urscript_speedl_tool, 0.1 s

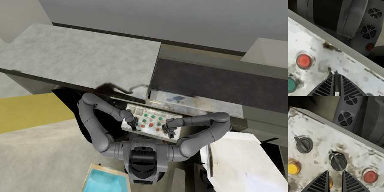R 209 1305 402, 3 98 21, -98 7 -21, 23. L -94 1326 454, 11 99 12, -94 14 -30, 9. Camera 1354, -1 86 51, 100 1 0

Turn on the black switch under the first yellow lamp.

speedl(in_tool([0.018, 0.016, 0.024, 0.03, -0.03, -0.42]), a=5) # right
rq_move(205) # right
speedl(in_tool([0.005, 0.002, 0.002, 0.01, 0.02, 0.57]), a=5) # left
rq_move(238) # left
